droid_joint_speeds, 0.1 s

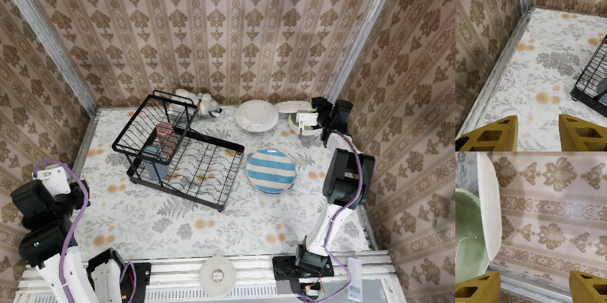R joints -19 114 80 14 -27 -102, 569 -420 184, 93 16 -32, 31 9 95, 50. L joints 32 34 54 -54 12 8, 197 385 270, 80 25 -55, 30 -95 0, 30. Camera -136 -34 924, 56 -3 -83, -4 -100 1

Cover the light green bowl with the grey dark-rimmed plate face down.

[0.06, 0.20, 0.07, 0.13, 0.05, 0.02, 0.48, 0.00, 0.00, 0.00, 0.00, 0.00, 0.00, 0.69]
